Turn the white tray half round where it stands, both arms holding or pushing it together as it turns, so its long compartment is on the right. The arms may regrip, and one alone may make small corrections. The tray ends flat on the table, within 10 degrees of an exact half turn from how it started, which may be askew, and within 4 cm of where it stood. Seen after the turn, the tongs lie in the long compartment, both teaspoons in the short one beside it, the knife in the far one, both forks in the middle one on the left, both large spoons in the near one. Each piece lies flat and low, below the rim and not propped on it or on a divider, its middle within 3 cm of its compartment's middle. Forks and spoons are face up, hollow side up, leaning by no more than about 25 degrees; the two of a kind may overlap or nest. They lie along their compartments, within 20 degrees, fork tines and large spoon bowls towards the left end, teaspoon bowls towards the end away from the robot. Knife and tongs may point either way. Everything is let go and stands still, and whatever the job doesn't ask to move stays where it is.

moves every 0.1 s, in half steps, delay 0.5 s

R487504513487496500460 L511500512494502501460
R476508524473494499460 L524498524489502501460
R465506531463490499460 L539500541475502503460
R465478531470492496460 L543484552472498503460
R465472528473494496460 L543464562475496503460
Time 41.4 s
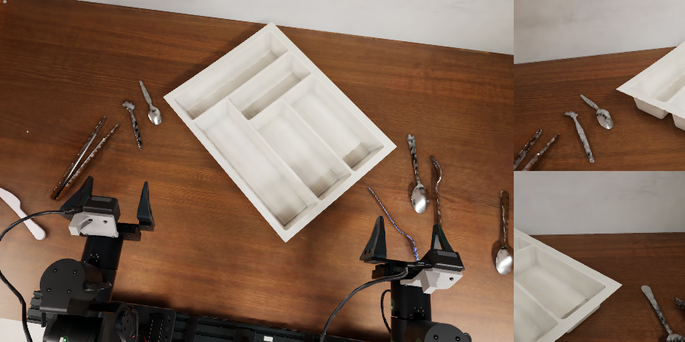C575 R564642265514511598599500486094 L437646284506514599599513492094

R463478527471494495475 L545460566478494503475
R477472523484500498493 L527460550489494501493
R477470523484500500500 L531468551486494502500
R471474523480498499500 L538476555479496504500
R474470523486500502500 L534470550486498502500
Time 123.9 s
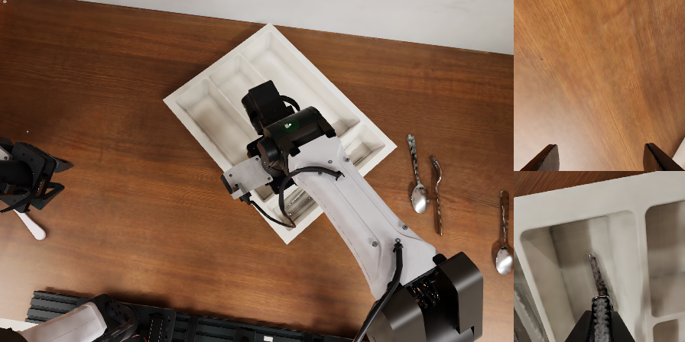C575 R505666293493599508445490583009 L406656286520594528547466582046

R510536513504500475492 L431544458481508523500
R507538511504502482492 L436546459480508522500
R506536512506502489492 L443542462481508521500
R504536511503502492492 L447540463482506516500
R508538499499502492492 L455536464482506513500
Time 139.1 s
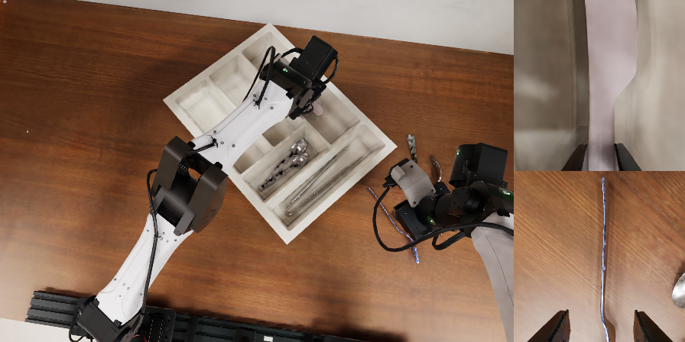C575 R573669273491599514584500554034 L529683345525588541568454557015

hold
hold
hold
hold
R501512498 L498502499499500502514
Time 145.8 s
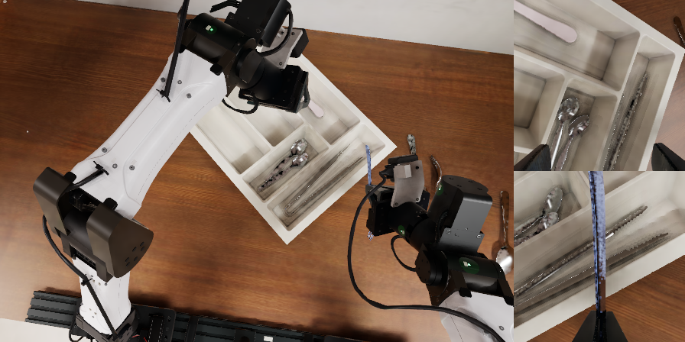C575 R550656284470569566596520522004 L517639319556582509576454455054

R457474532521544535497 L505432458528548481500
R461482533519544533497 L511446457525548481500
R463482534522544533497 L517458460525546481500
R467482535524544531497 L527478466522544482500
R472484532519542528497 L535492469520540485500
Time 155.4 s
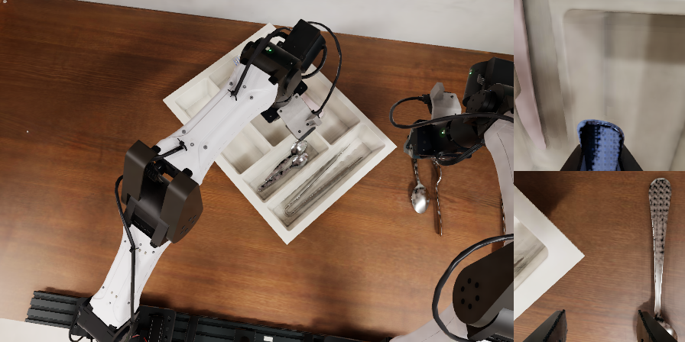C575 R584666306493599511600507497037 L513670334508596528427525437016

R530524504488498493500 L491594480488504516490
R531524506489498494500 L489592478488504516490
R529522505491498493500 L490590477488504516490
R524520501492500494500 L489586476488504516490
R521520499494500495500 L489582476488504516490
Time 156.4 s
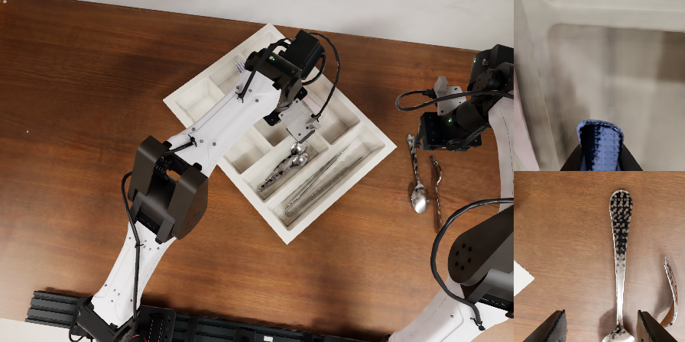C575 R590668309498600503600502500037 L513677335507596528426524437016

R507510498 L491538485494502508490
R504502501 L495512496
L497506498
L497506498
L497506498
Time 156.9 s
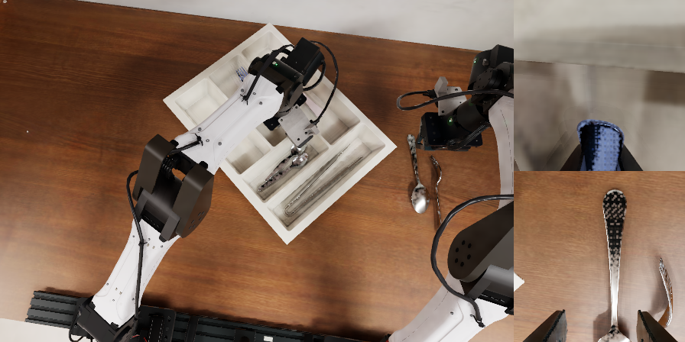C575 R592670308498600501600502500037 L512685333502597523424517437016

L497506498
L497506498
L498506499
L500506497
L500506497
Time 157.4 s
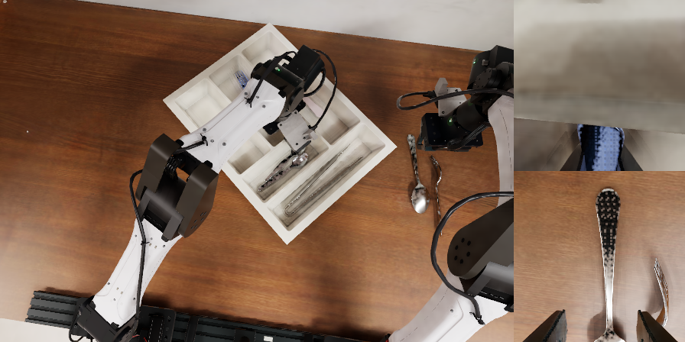C575 R592670308499600501600501499037 L512686332501597524424516437016

L500504497
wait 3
R499508492 L501502498500500500514
R500518484500498500500 L501500498500500500510
R501530470 L507470508505500497508
R501530460 L509440515509500492500
R500514464501496498500 L511428519512500492500
R500508464504494498500 L509406517513500490500
R500508464508492496500 L509384517514500488500
R501504467507492498500 L514382524518500487500
R500504472504494498500 L514372524518500487500
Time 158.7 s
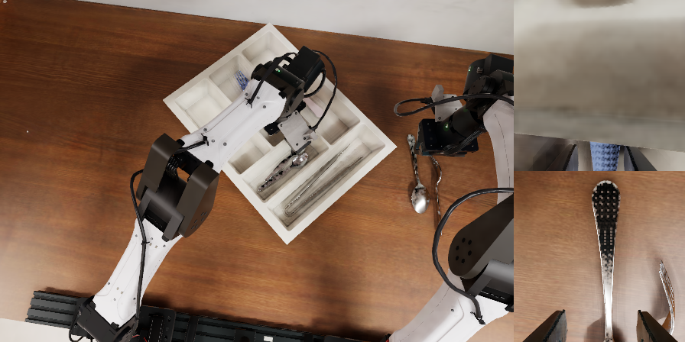C575 R593677305498600498600502499037 L512686332501597523424516438026

R499502482504494498500 L508370519517500488500
R497500485504494498500 L508372519517500488500
R498498486504494498500 L509380520518500487500
R499498489504496498500 L509386520518500487500
R499498492504496498500 L508392519517500488500
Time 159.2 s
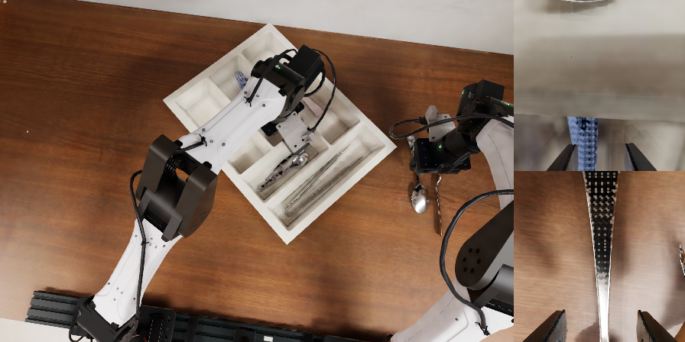C575 R593684299498600498600502500037 L510683330499598519423511437026

R498500493504498498500 L508394519517500488500
R496504492 L509398520518500487500
R496508489 L508404519517500488500
R496506489 L506406518516500490500
R496504489 L510408523520500488500
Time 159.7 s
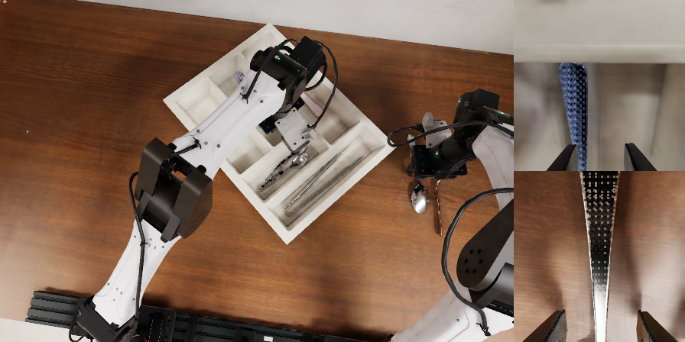C575 R594687298498600498600502502037 L509677328497599516423508437026

R494504488 L511420524518500487500
R494504488 L508428519516500490500
R494504488 L508426519516500490500
R496504489 L511426522517500488500
R496504489 L506436518516500490500
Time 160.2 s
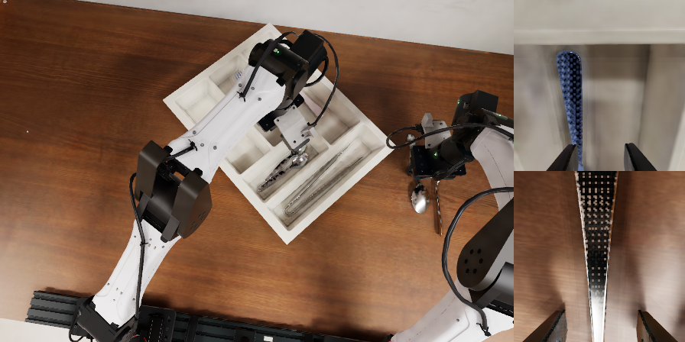C575 R594688299499600500600501502037 L508672327496599516423508437026

R496504489 L503450512511500493500
R495504491 L501470506507500498500
R496504492 L499494504
R497504495 L497508500
R498504496 L496508499
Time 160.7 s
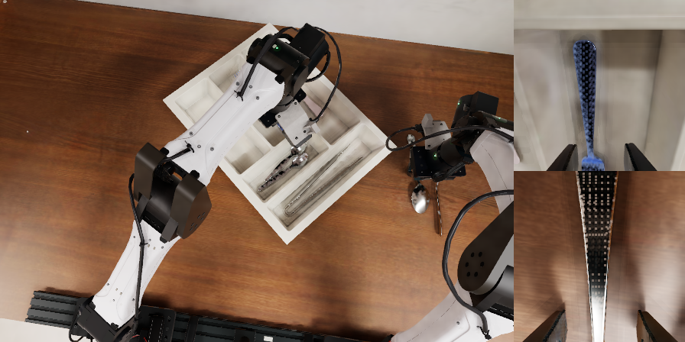C575 R594688299500600501600500502037 L509667329500598520423512437026

R498504496 L495508496
R498504499 L496508499
R498504499 L497508498
R498504499 L497508498
R498504499 L497508498
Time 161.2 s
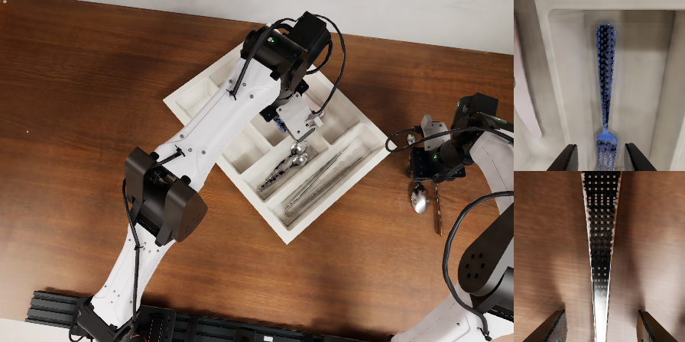C575 R594688298499600501600500502037 L510662330502597524423517438026

R498504499 L497508498
R498504499 L497508498
R498504499
R498504499
hold
R500502500500498500462 L497492490495498493529
R500500500500498500462 L494484482489498488529
R506500499500500497485 L493470474485496480515
R507500501500500497494 L495454471482496471500
R507500501500500497494 L499448463479494465500
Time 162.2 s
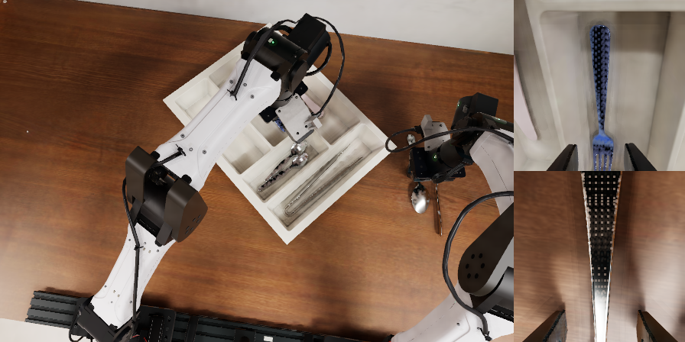C575 R594688298499600501600500502037 L510663330501597523423516438026

R509500502500500497494 L504450460477494464500
R513472510505500494494 L507458459476496466500
R515442520511502493494 L508464461475496467500
R519430528513502490494 L509472466478496473500
R518404529522496495494 L510468465480496471500
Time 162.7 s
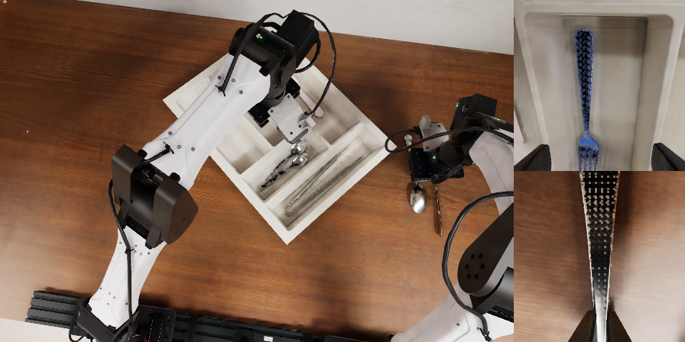C575 R592688298498600501600502503006 L506660326508598515426516435054

R517378534531492496494 L508462461476496469500
R502362532542486505494 L506454457476494466500
R488360528550482514494 L505450458476492463500
R459378516552476521494 L506450457473494463500
R439398505550472527494 L509452456473494463500
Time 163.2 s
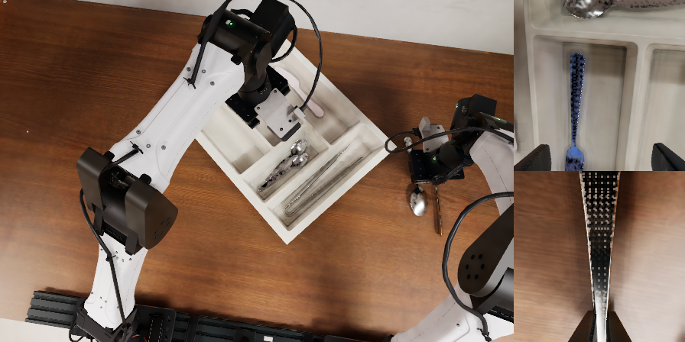C575 R592688295497600497600503504006 L504655320522598503430518431054

R428406504549470529494 L512454456473494463500
R425404507550470530494 L510454455473494463500
R424402509553472530494 L510450455474494462500
R423402507555472531494 L509448456474494462500
R419402505555472531494 L510448455473494460500
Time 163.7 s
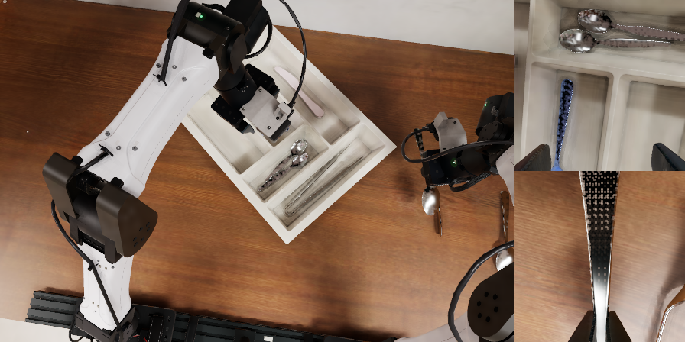C575 R588672294489598514598509515006 L501648314537592491436518425054

R418400507556472532494 L512448456473494460500
R417400505558472530494 L512448456471496462500
R412400504559470532494 L512446456474496462500
R409402502556470532494 L512446459476496460500
R407402498556470532494 L511446457476494460500
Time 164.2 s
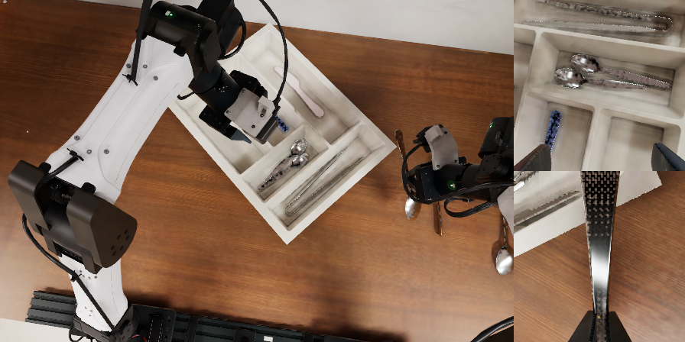C575 R574664289468590531592521533006 L500642306553582479443517420054

R401406496556468532494 L512444459476494460500
R398406490555466534494 L512444459476494460500
R396410486554466535494 L515444458476494460500
R397412482551466535494 L515446458476494460500
R396414476547468537494 L517446460476494460500
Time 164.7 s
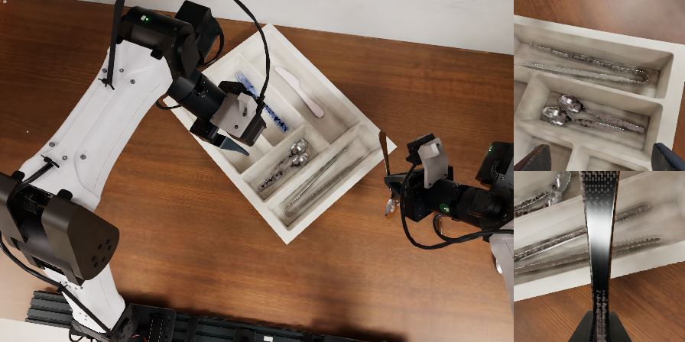C575 R560656287449572547582524551006 L499636298567568469448513415054

R399416473544468538494 L518446461476494460500
R398422468539468538494 L523448462476494460500
R399428463533466539494 L524450463476492460500
R401434460529466538494 L533456468476492460500
R406440458524466537494 L539458470473494463500
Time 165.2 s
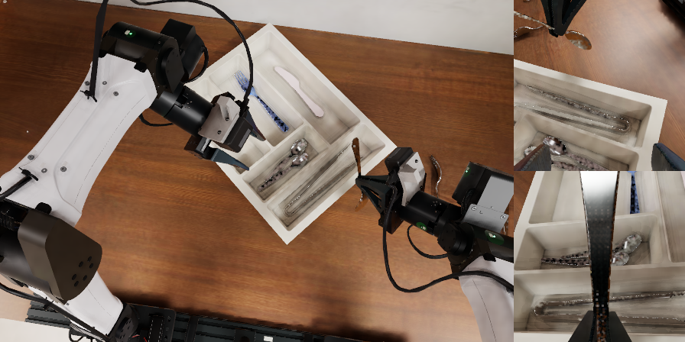C575 R543649285431547555568515572006 L499630289579550463453508412054

R411450460515468535494 L545466469474496472500
R423468465504472531494 L545472472476498479500
R440478473496478525494 L537474473473498486500
R464480484493484515494 L532478472471500492500
R482478496494492511494 L531484474473502496500
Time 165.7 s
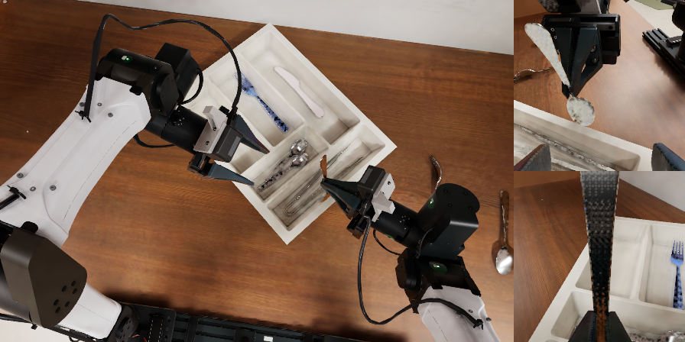C575 R525639281416514552552495585006 L502626283588530462459507409054

R492474501501494506494 L530488472476502499500
R493474499503494505494 L520488478478502498500
R493474499505494504494 L517488478480504499500
R493474499505494504494 L518490481484504498500
R493476499506496502494 L521492481488504496500
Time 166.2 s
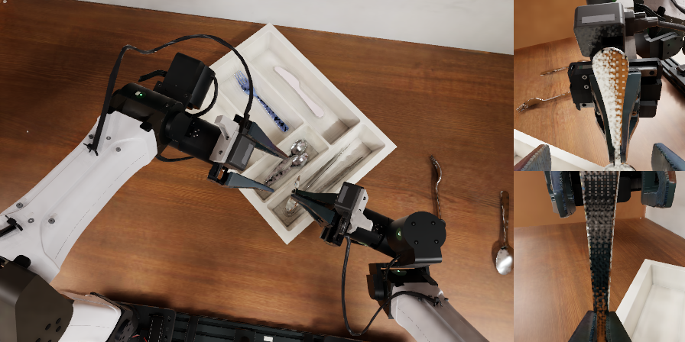C575 R514638276409502542542499591006 L510624280591521463461509408054

R494476501507496501494 L519492479487504497500
R498478503507498501494 L519492479487504500500
R499478504508498499494 L516492482488504498500
R499484502506500499494 L511494486490504500500
R499492502 L507496488490504500500
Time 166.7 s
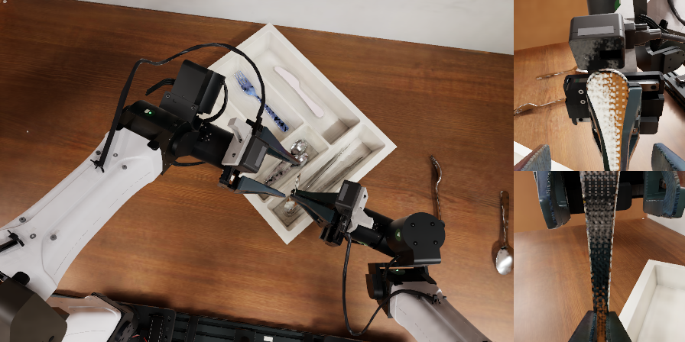C575 R514637276409501542542502591006 L514624278591519463462506408054

L506494489493504499500
L504496488496504499500
L506494489496504499500
L503494492
L502496494
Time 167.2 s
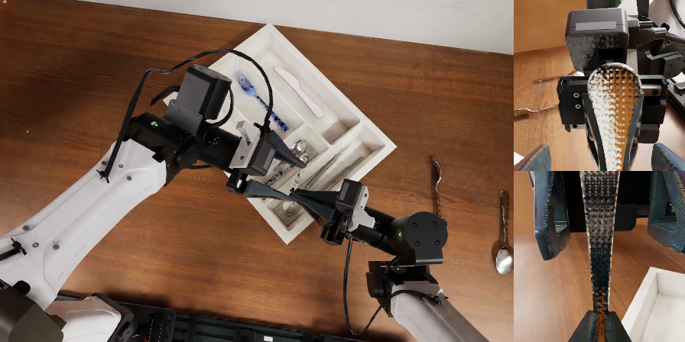C575 R513634276408500540540499592006 L516624277591518463461503408054

L500496497
L500496497
L500496497
hold
hold
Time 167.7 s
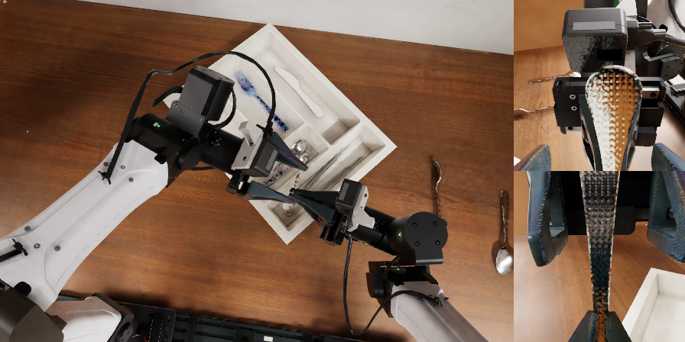C575 R513634276408500540540499592006 L516624276591518462461501408054

hold
hold
L500498500501500498460
L500498500501500498460
L500500500500500500466
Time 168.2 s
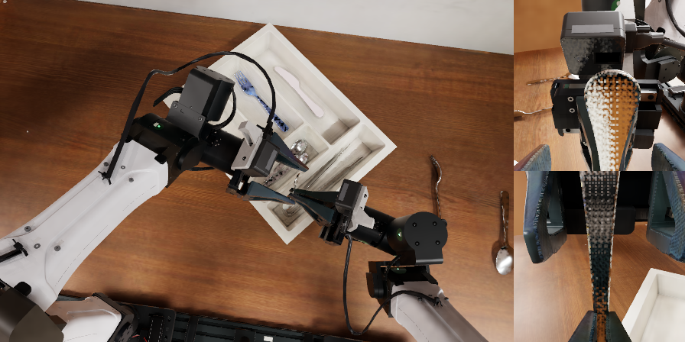C575 R513634276408500540540498592006 L516624276590517461460501408054

L500500503503500500485
L500500503503500500490
L500500503502500501490
L500500503502500501490
L502500504
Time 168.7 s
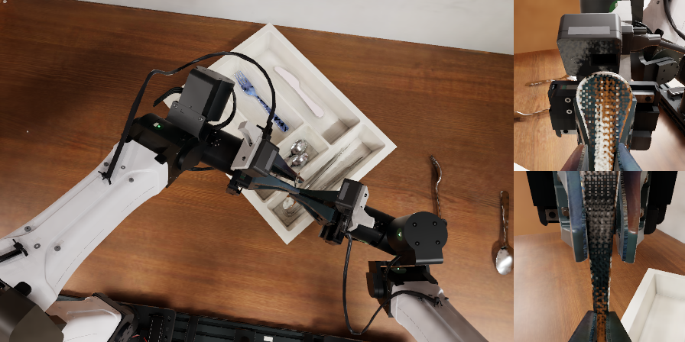C575 R514634277409500542542498591006 L516623275590516460460500408012

L502500504
L502500504
L502500504
L502500504
hold
hold
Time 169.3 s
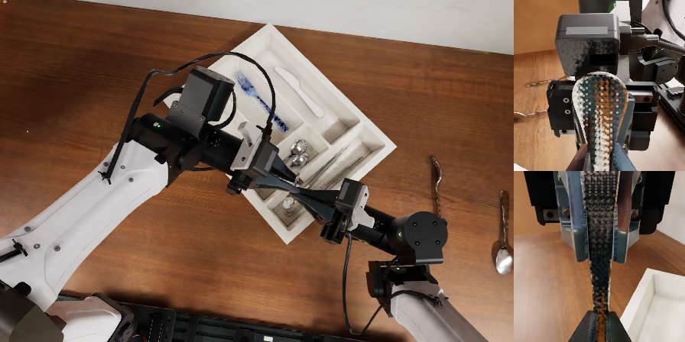C575 R513634277409500541541498591006 L516623275590517460460501409012

hold
hold
hold
hold
hold
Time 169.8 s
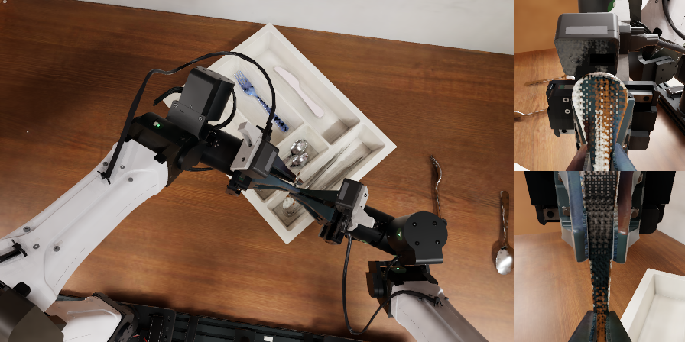C575 R513634277409500541541498591006 L516623275590517460459500409012

R501500498500498500537
R500500497500498500537
R500500500500500500524
R502500504 L498504499
R503500505 L498504499
R503500505 L498504499
R502500504 L498504499
R518502497 L498504499
R534502489 L498504499
R553504478494506495500 L481502508502498504490
R563506466486508492500 L464500517505498509490
R566504465487512484500 L454504535522498515490
R565504473491512480500 L452510554544498515490
R566496488501514476500 L457526558555502521490
